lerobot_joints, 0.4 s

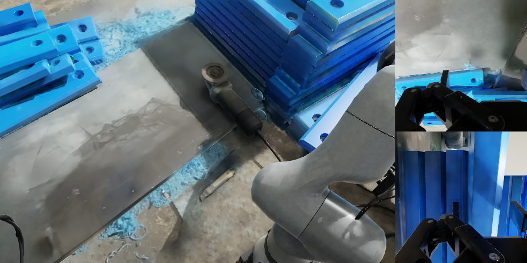R joints -71 43 -31 -125 74 66 -80, 171 -653 89, 96 29 -1, 1 1 100, 65. L joints 2 -64 8 -162 4 125 8, 343 316 365, 46 -1 -89, 3 100 1, 88. Camera -86 37 937, 48 -29 -83, -52 -86 0
{"right_j1.pos": -70.8, "right_j2.pos": 43.5, "right_j3.pos": -31.2, "right_j4.pos": -124.5, "right_j5.pos": 73.5, "right_j6.pos": 65.8, "right_j7.pos": -80.4, "right_grip.pos": 74, "left_j1.pos": 1.6, "left_j2.pos": -64.4, "left_j3.pos": 7.6, "left_j4.pos": -161.7, "left_j5.pos": 4.1, "left_j6.pos": 124.7, "left_j7.pos": 7.8, "left_grip.pos": 100}

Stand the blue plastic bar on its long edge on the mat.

{"right_j1.pos": -72.7, "right_j2.pos": 47.5, "right_j3.pos": -28.3, "right_j4.pos": -114.7, "right_j5.pos": 77.9, "right_j6.pos": 65.0, "right_j7.pos": -73.8, "right_grip.pos": 75, "left_j1.pos": 1.6, "left_j2.pos": -64.4, "left_j3.pos": 7.6, "left_j4.pos": -161.7, "left_j5.pos": 4.1, "left_j6.pos": 124.7, "left_j7.pos": 7.8, "left_grip.pos": 100}
